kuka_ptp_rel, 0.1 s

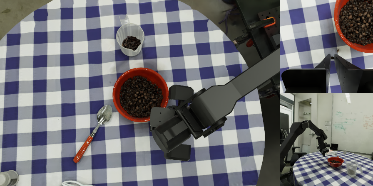R joints 14 128 105 -56 9 38, 471 92 83, 23 -10 -97, -41 -91 0, 6. Camera 580 165 903, -7 -22 -97, -95 32 0

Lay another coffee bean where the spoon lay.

PTP_REL {A1 0.10, A2 0.99, A3 -1.78, A4 2.59, A5 0.04, A6 0.08}
GRIP(0.9)
